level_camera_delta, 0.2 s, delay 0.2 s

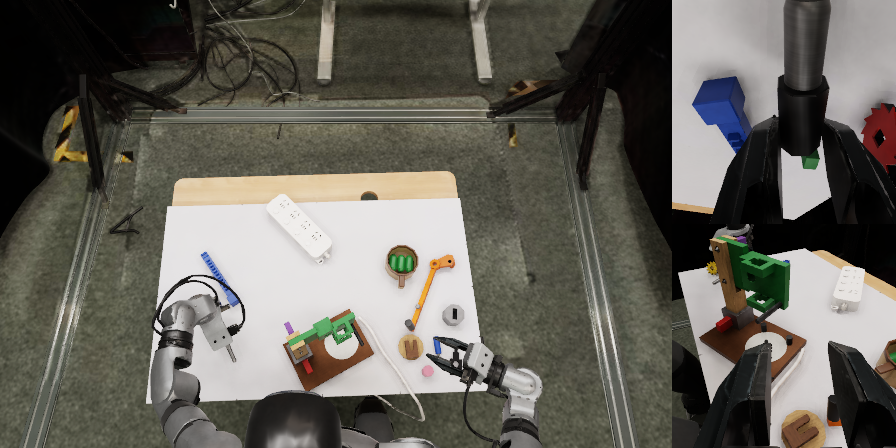R 193 977 135, -87 24 43, 44 0 90, 31. L -304 1125 245, -12 97 20, -89 -1 -46, 22. Camera 1196, -1 92 38, 100 1 0

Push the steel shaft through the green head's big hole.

R500500500500500500501 L557454550510505488478
